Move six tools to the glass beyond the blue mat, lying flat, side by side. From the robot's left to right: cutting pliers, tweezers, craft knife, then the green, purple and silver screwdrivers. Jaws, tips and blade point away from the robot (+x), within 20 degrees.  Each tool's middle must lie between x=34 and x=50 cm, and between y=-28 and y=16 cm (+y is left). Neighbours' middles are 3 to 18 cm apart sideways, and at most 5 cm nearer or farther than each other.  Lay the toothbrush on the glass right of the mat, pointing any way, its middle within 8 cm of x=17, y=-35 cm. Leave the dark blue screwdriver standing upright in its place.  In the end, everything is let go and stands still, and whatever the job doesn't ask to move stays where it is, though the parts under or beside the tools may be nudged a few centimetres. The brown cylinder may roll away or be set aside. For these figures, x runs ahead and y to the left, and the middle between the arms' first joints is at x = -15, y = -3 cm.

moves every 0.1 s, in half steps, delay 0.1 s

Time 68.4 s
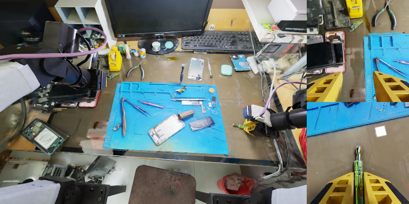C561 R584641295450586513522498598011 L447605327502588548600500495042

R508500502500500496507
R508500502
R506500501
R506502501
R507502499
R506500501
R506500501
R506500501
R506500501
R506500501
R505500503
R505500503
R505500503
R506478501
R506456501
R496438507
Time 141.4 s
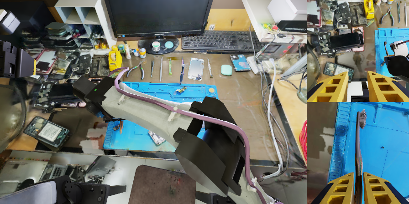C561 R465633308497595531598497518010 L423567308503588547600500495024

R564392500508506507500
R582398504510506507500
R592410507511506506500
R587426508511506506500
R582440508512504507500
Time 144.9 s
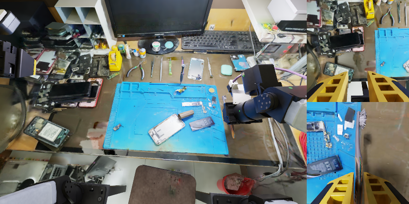C561 R568630303501596529600498504010 L423567308503588547600500495024

R555502528515494501500
R546512528512492500500
R541516529512490500500
R546518528511494501500
R543514526512496500500
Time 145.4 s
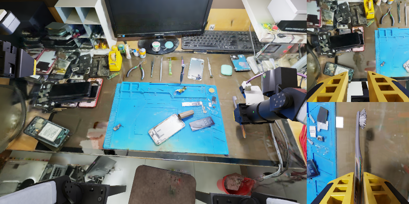C561 R578634304500596528600499504010 L423567308503588547600500495024

R529512527513494500500
R520510527514494499500
R516512525512494500500
R517510523512496500500
R516506525513496498500
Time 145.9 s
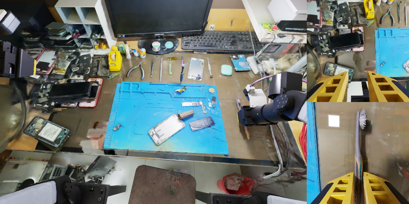C561 R582639305499596528600499505010 L423567308503588547600500495024

R511500522513498498500
R507500520512498500500
R507504520512498500500
R506508519512498500500
R506504519510498499500
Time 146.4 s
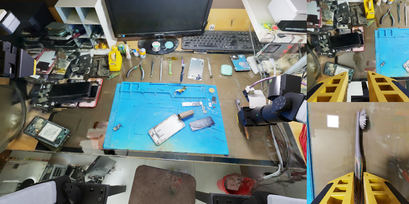C561 R583641306499595530600499506010 L423567308503588547600500495024

R505500516510498499500
R506498515507498499500
R505498512507498499500
R505498512507498499500
R503498511507500499500
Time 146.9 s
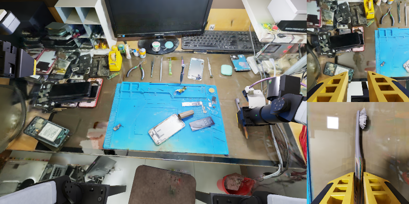C561 R583642306499595531600499506010 L423567308503588547600500495024

R504498509
R502498508
R502498505
R501498503
hold
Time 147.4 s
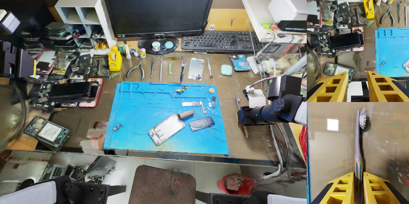C561 R584642307499594533600498506010 L423567308503588547600500495024

hold
hold
R500498500500500500519
R500498500500500500519
R500498500498500499511
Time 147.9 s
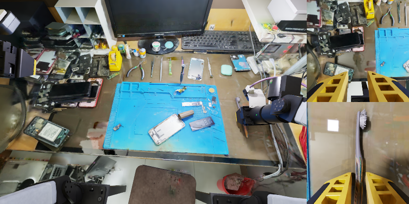C561 R583642308499594534600499506028 L423567308503588547600500495024

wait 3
R503474495
R503452490
R502424488
R501400489
R493396501508502498500
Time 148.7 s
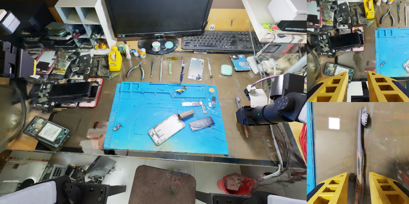C561 R583635307499594533600499506028 L423567308503588547600500495024

R479410505507504499500
R457420516509506500500
R444418529511510501500
R437404541516514500500
R441392545521520500500
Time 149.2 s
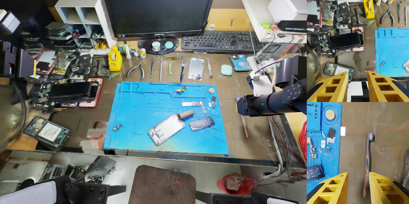C561 R575621312497592539600500508028 L423567308503588547600500495024

R451400540522522498500
R463414530519522499500
R483440514513520498500
R499458506508516498500
R507468499506512497500
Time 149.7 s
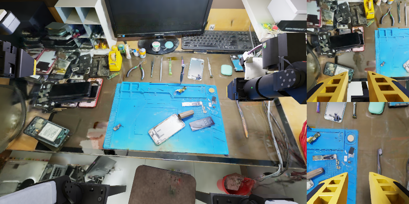C561 R566611318500589546600500502028 L423567308503588547600500495024

R506468501506510497500
R505468503508508498500
R505466503508506498500
R503470504508504498500
R501476503505504498500
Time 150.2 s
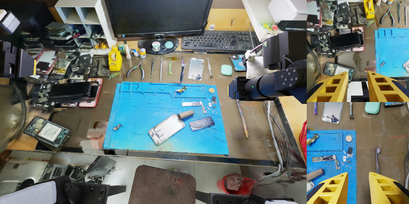C561 R567608318502588548600498498028 L423567308503588547600500495024

R500490500
hold
R501504498
hold
hold
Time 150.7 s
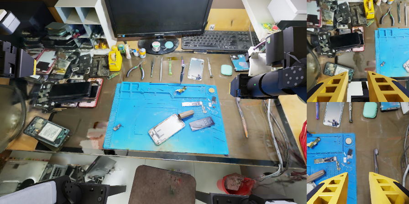C561 R567607318503588548600498497028 L423567308503588547600500495024

hold
hold
hold
hold
hold
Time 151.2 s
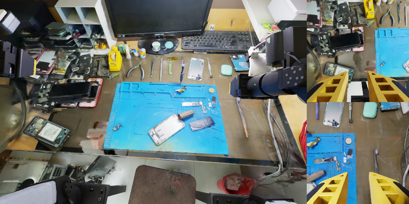C561 R567607318503588548600498497028 L423567308503588547600500495024

hold
hold
hold
hold
hold
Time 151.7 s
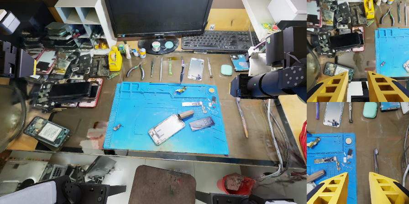C561 R567607318503588548600498497028 L423567308503588547600500495025

done
